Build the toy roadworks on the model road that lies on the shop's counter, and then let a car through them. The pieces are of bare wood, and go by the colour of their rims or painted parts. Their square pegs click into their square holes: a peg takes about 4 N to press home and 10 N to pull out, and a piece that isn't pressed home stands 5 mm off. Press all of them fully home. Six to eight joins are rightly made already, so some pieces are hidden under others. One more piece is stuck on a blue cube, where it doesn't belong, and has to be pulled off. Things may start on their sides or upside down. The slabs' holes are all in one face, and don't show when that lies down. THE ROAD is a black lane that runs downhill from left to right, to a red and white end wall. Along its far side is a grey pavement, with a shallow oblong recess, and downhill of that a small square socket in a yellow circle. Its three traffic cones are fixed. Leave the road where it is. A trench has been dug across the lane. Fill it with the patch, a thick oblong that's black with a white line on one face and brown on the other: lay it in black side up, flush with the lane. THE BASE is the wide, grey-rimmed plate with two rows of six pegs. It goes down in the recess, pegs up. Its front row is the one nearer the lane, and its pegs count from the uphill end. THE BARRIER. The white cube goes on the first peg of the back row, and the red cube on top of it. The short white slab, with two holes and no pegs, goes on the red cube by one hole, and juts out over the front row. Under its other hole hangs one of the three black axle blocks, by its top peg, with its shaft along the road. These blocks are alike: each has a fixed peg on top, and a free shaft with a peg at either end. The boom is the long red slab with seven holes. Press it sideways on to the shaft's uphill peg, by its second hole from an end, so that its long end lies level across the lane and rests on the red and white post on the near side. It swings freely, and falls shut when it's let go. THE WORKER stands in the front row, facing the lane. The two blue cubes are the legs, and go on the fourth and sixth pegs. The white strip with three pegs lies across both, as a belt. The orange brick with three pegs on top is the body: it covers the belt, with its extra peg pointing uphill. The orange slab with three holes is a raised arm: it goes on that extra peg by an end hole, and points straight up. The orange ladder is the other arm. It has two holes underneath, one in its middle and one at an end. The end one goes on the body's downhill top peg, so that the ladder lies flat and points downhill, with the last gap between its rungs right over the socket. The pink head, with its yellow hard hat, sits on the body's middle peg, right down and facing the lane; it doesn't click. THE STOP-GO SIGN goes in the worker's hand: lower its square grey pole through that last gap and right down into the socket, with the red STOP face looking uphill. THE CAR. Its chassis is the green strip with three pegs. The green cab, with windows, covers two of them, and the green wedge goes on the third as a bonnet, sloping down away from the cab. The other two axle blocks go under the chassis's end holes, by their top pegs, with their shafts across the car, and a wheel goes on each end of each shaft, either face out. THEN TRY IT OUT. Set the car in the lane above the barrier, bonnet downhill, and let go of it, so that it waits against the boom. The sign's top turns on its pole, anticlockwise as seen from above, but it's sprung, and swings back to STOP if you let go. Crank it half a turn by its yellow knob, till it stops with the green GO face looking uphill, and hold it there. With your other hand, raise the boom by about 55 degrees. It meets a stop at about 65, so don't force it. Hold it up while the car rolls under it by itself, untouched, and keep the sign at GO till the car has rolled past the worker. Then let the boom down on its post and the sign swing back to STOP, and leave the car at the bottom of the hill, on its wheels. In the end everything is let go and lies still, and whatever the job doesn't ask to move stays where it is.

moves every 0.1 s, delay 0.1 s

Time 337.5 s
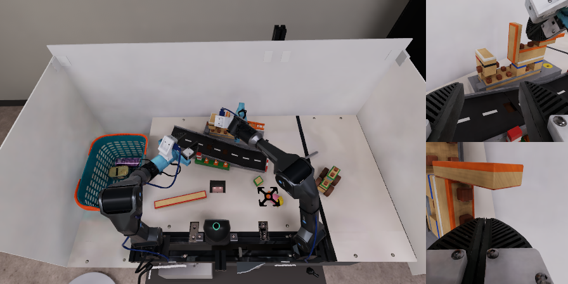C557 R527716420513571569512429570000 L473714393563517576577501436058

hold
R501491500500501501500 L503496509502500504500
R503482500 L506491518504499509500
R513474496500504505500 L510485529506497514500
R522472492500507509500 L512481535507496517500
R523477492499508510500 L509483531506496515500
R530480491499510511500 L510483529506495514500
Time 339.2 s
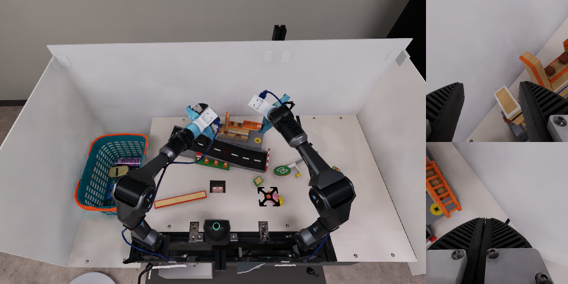C557 R556690407510572569557440555000 L496699416542536583565552445058

R515497486501507511500 L525507493495504512500
R513496488502507511500 L526507491494505511500
R514496485502508512500 L530509486494506510500
R518495481503510514500 L536511481494508512500
R519493480503510515500 L537512478494509512500
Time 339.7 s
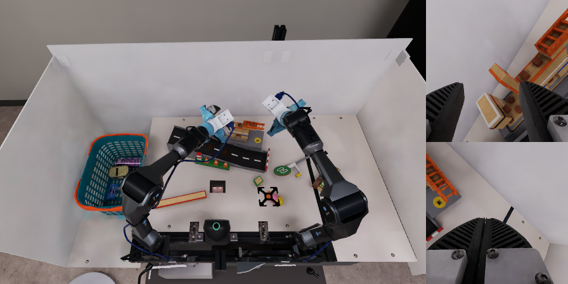C557 R564686399508572569571448547000 L508702413540549577552558437058

R517494479504510515500 L536513476493510512500
R516495479504510516500 L534514474493511511500
R515496479504510515500 L533514473493511511500
R514496478505510515500 L532515470493512510500
R512496478505510515500 L532515469493512510500
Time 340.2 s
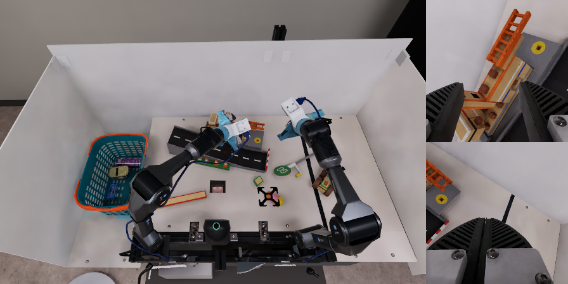C557 R573683389506570571585459534000 L522707403543562566532558425058

R511497478505510516500 L530514468494512509500
R510497478505510516500 L529514467494513509500
R510498478506510516500 L528514466494513509500
R509499479506510515500 L526514466494513508500
R507499479506510515500 L525514464494513508500
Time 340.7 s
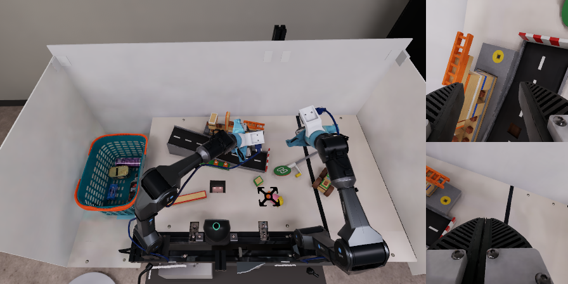C557 R579681378504567574595474519000 L534713390545572552511554416058

R506499479507510515500 L525514463494514508500
R505499479507510515500 L523513464494514507500
R504499480507509515500 L522513463495515507500
R503499482507509514500 L521514461495515507500
R502500484506508513500 L520513462495514507500
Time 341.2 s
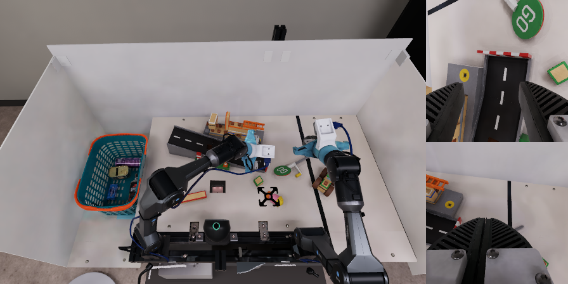C557 R583680367503561579599489504000 L543719376546580537489547412058

R500500492505506509500 L519514461495515507500
R500500499503503506500 L518514460494515506500
R498501503502501504500 L516513462495515506500
R499501504 L515514460495515505500
R498501504 L514515459495516505500
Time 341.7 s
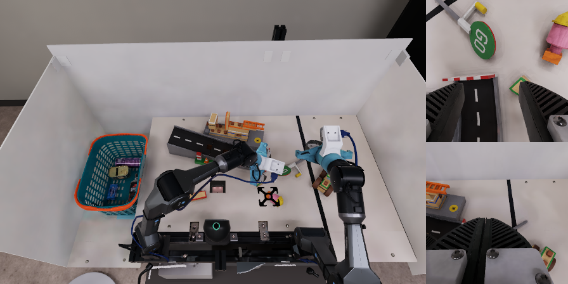C557 R583679363503559581600498497000 L551725361545586522468539414058

R499500504 L513515460495516505500
R499500504 L511517463495515505500
R499500502 L508516467496512504500
L506515472496510504500
L505513477497509503500
